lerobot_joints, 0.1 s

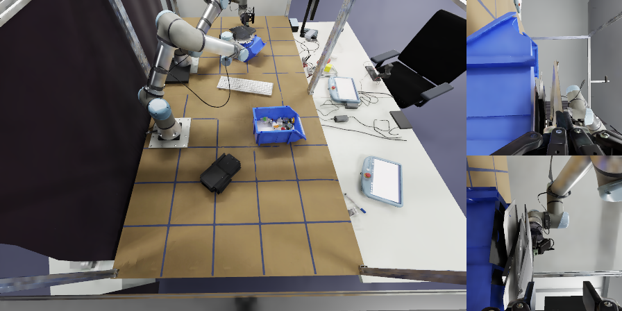R joints 129 -53 83 -30 51 90, 445 367 230, 21 98 0, 0 0 100, 50. L joints -34 -152 -47 -165 49 92, 561 643 171, 15 -99 5, 1 5 100, 1. Camera 421 -1131 1018, 0 49 -87, 100 -1 -1
{"right_j1.pos": 128.8, "right_j2.pos": -52.6, "right_j3.pos": 82.9, "right_j4.pos": -30.3, "right_j5.pos": 51.0, "right_j6.pos": 89.9, "right_grip.pos": 57, "left_j1.pos": -34.3, "left_j2.pos": -152.5, "left_j3.pos": -46.8, "left_j4.pos": -164.6, "left_j5.pos": 48.5, "left_j6.pos": 92.3, "left_grip.pos": 1}

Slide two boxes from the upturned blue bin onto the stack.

{"right_j1.pos": 128.8, "right_j2.pos": -52.6, "right_j3.pos": 82.8, "right_j4.pos": -30.3, "right_j5.pos": 51.0, "right_j6.pos": 89.9, "right_grip.pos": 57, "left_j1.pos": -34.3, "left_j2.pos": -151.4, "left_j3.pos": -47.0, "left_j4.pos": -165.8, "left_j5.pos": 48.5, "left_j6.pos": 92.0, "left_grip.pos": 0}
